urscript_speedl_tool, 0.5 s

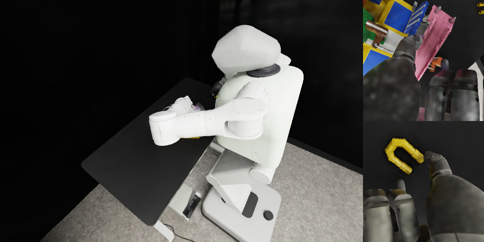R 311 901 1116, 17 97 14, 65 0 -76, 55, tips -53 -65 200, -51 -133 201, -24 -79 96, -4 -83 91, 16 -88 80. L 97 776 791, 3 50 86, 96 22 -16, 51, tips -49 65 200, -48 126 200, -25 76 100, -5 79 94, 14 83 85. Camera 935, 0 74 67, 100 0 0

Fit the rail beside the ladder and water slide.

speedl(in_tool([0.000, -0.001, 0.016, 0.00, 0.02, 0.00]), a=5) # right
rq_move(111) # right
set_thumb([0.000, 0.000, 0.000]) # right
set_index([0.000, 0.000, 0.000]) # right
set_middle([0.000, 0.000, 0.000]) # right
set_ring([0.000, 0.000, 0.000]) # right
set_little([0.000, 0.000, 0.000]) # right
speedl(in_tool([0.000, 0.000, 0.000, 0.00, 0.00, 0.00]), a=5) # left
rq_move(110) # left
set_thumb([0.000, 0.000, 0.000]) # left
set_index([0.000, 0.000, 0.000]) # left
set_middle([0.000, 0.000, 0.000]) # left
set_ring([0.000, 0.000, 0.000]) # left
set_little([0.000, 0.000, 0.000]) # left
